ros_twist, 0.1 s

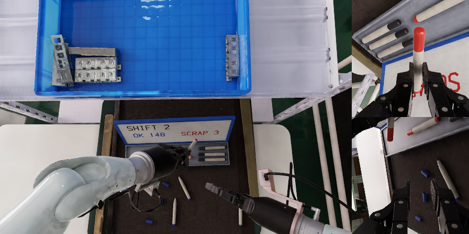R 396 -55 162, 29 78 -55, -12 -54 -83, 23. L 501 25 153, 21 -44 -87, 55 79 -27, 9. Camera 452 25 871, 22 6 -97, 5 -100 -5

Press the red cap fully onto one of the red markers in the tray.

right_twist: {linear: {x: -0.068, y: -0.108, z: -0.051}, angular: {x: -0.32, y: 0.02, z: 0.08}}
right_gripper: {position: 0.024}
left_twist: {linear: {x: -0.005, y: 0.032, z: -0.042}, angular: {x: 0.15, y: -0.19, z: -0.39}}
left_gripper: {position: 0.000}
